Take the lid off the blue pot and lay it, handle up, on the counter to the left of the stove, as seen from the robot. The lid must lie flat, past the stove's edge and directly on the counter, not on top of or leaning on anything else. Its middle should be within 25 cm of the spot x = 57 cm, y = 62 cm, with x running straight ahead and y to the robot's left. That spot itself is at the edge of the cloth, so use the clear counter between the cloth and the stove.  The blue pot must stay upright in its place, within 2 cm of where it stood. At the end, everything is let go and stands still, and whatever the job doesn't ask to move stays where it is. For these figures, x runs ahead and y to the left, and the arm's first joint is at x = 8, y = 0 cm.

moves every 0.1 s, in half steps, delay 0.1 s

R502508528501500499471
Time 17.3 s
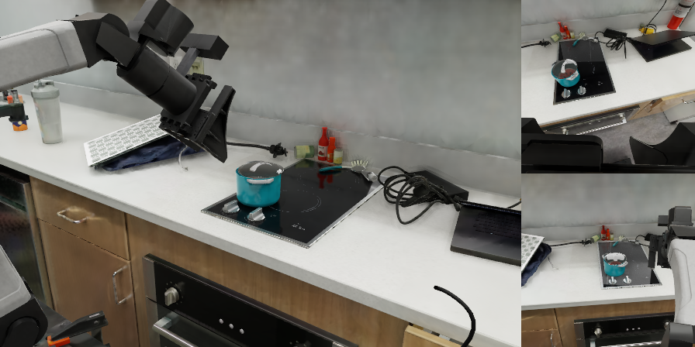C521 R479560434559564549564500423073

R502514558503498497471
R503516554503500497483
R511528563501502499505
R517536566501506499500
R518544579501506499500
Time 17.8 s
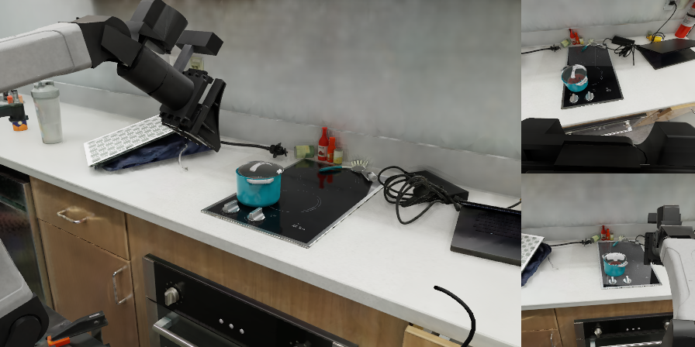C521 R478559444559560554567500426045

R514542566
R516542564500506500500
R518540567501508499500
R519542580503506497500
R514538566
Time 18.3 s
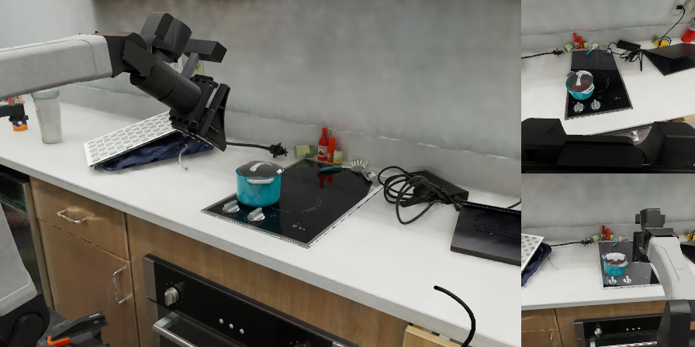C521 R480563458560558556568500427044

R517536566501506499500
R520530569504506496500
R522528583505506493500
R518522570504504496500
R518522570506504495500
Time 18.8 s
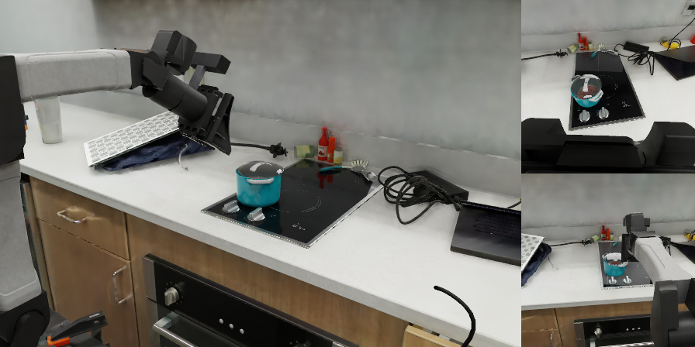C521 R481570473560556557569500428044

R521520573506506495500
R523524585507506493500
R518524570504504496500
R518532567504504496500
R524532570504504496500
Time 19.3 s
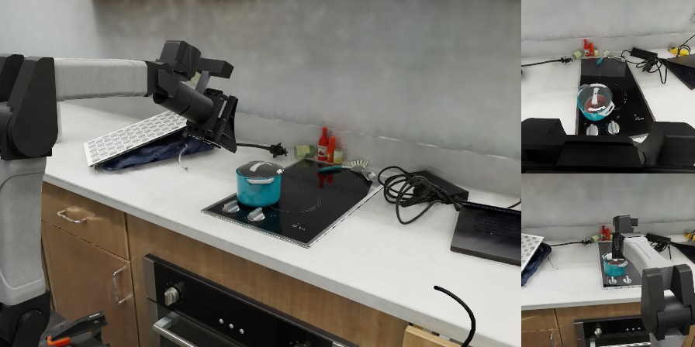C521 R483574487561552559570500428044

R528530578506504495500
R523530569504504496500
R520532555
R521528543503504497500
R521524538
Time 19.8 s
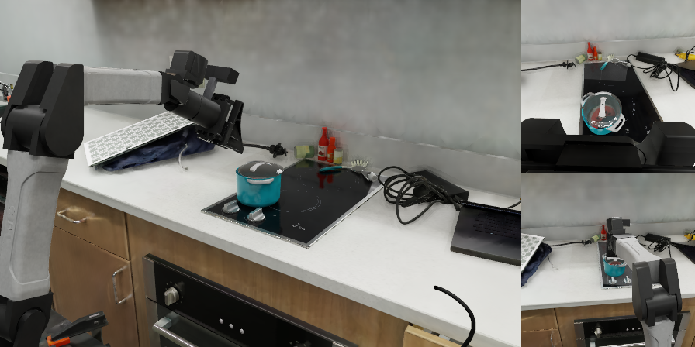C521 R487578499563549561570500428044

R518526532
R516528529
R512528525499502499500
R510528520
R512530519
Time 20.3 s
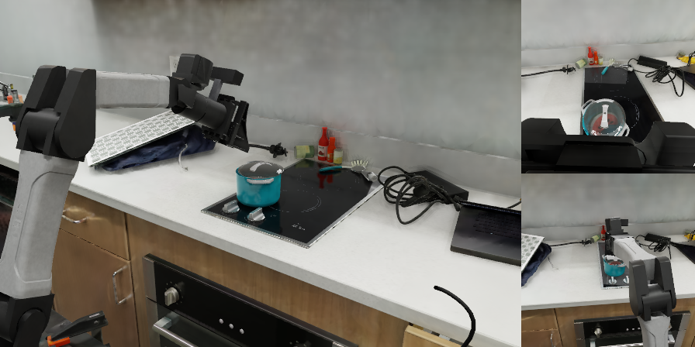C521 R489579504564546562570500428044

R515530519
R513530518
R511530512
R508528506
R507526505
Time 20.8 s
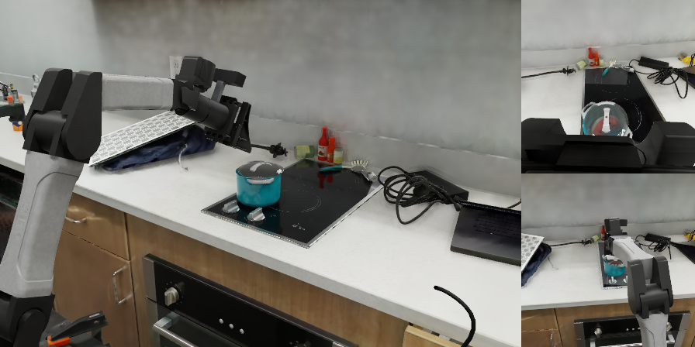C521 R491580507564546562570501428044

R506524503
R506524503
R506526503
R506524503
R504518502
R503506500
hold
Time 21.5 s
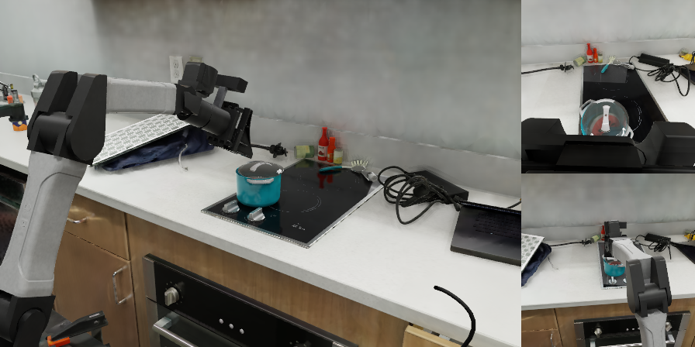C521 R491583507564547561569499428044

R500494500
R499496499
hold
hold
R518508519
R532518538
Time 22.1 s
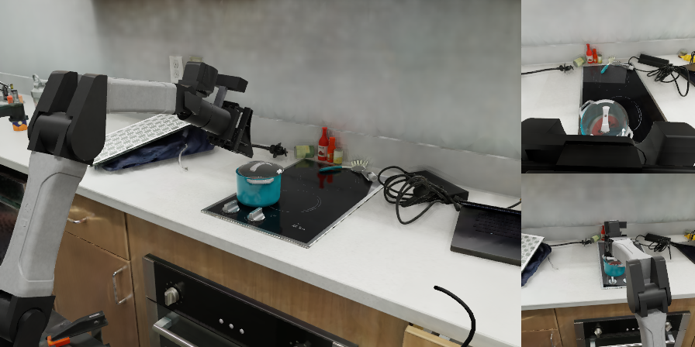C521 R492583508564547561569499427044

R542526548500502500500
R526538531
R522546515491500505500
R522542509491502505500
R525532512494502503500
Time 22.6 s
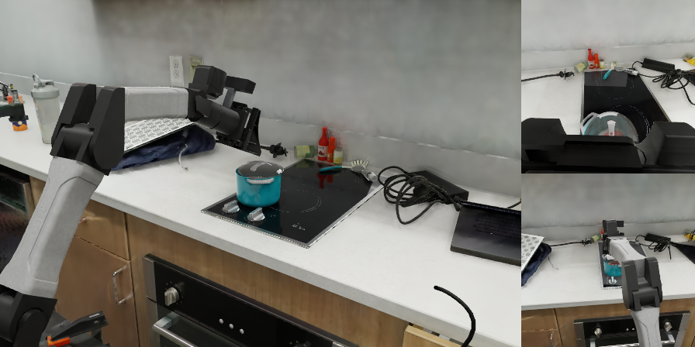C521 R497585517565544562569500427044

R522532509494502503500
R514532501493500504500
R511532498493500504500
R512532495493500504500
R513532499493500504500
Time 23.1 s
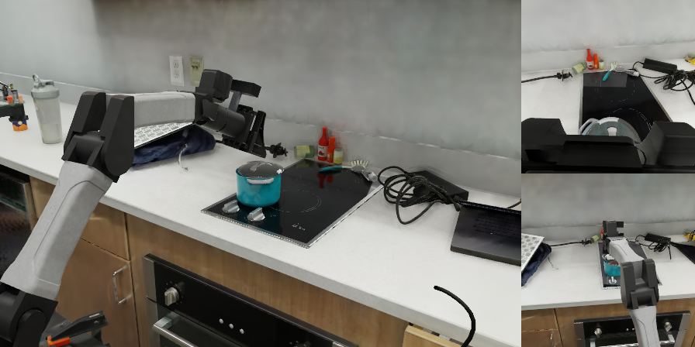C521 R500587520566544562568501427044

R513534499493500504500
R511536498493500504500
R509536495493500504500
R507530496493500504500
R506526495494500503500
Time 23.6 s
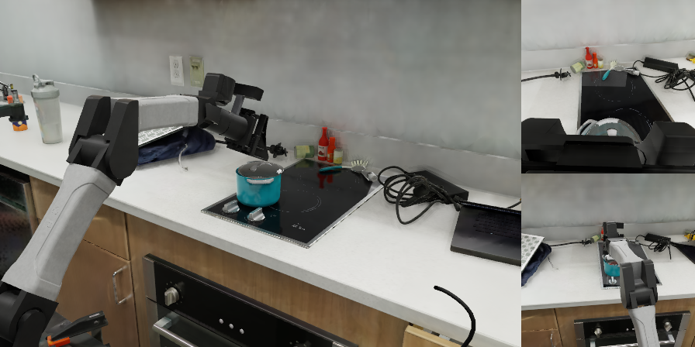C521 R501590521566544561568500427044

R506522495
R506520492494500503500
R505520493494500503500
R506520492494500503500
R505520493494500503500
R503518494
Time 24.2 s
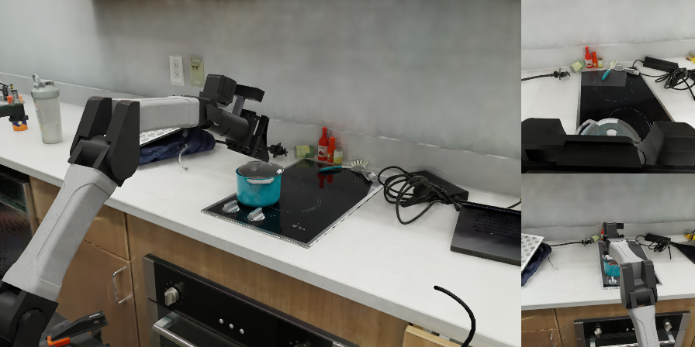C521 R502590521566545561568500426044

R499514496
R496508498
R496502501
hold
hold
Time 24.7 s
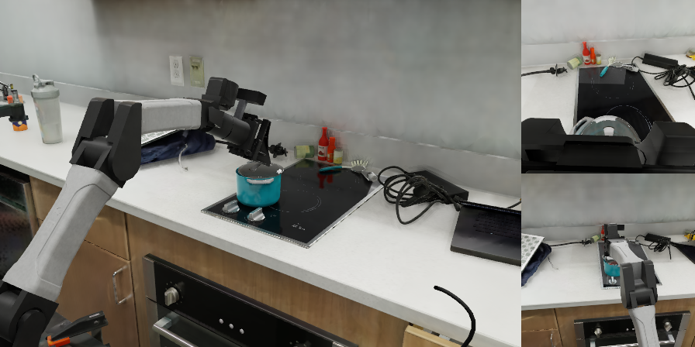C521 R502593520566547559568499426044

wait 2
R497500500501500501460
R497500500501500501460
R497500500501500501470
R497500500500500500490
R497500500500500500491
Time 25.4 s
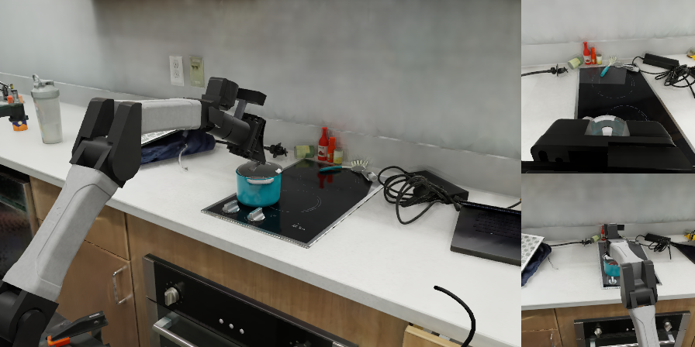C521 R502593520565547560568499427010

R499500499500500500491
R499488499
R499476499
R487456495
R478436493
R475432496
R472430499
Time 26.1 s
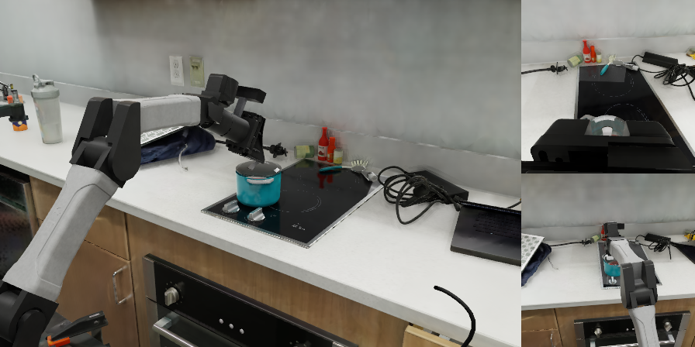C521 R501591519564549559568498427010

R479436501507502496491
R487440498507504496491
R499438496510504496491
R504436496512506495491
R504438496513504493491
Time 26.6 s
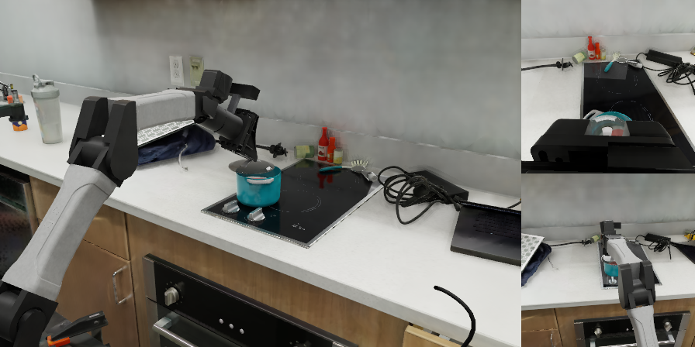C521 R497590519563552559569498428010

R503440497510504493491
R503442497510504493491
R504448499510504493491
R503464497507502496491
R501482499
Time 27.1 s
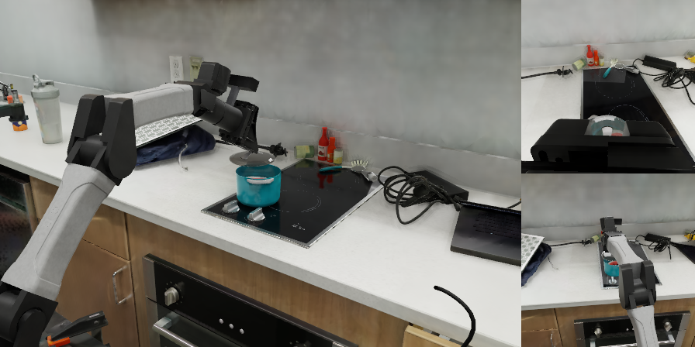C521 R497584519565548559568499427010

hold
R501510504
R501512504
R501512504
R501512504
R501512504
R501512504
R500512503
R500512503
R500512503
R472510517499492501491
R445510529499486501491
R451508526499488501491
R432512533499482501491
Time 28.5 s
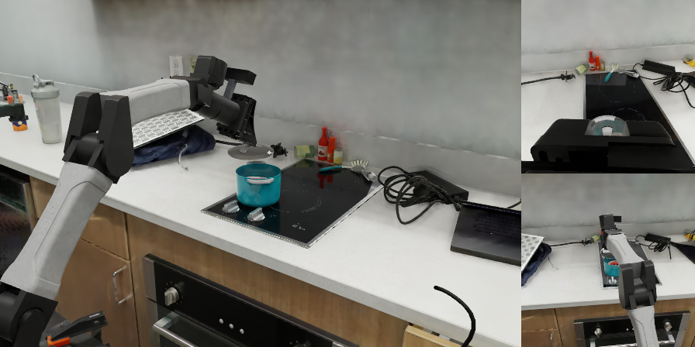C521 R495581521564546561569500428010

R424512532499480501491
R424510529497480500491
R417500530499478499491
R415486535503478497491
R419486531503478497491
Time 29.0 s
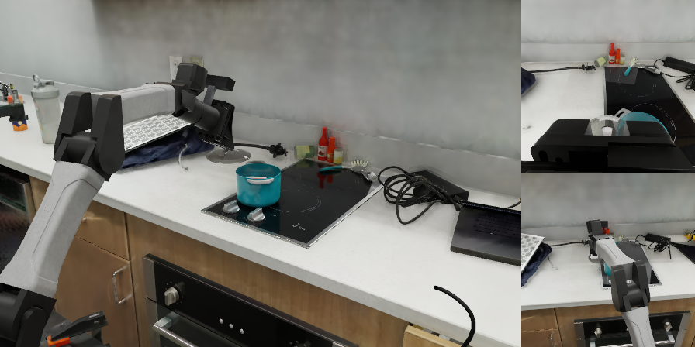C521 R481586528556548567577500436010

R421492529503478497491
R422498528503476497491
R425500525503478497491
R425508525503476497491
R427510527503476497491
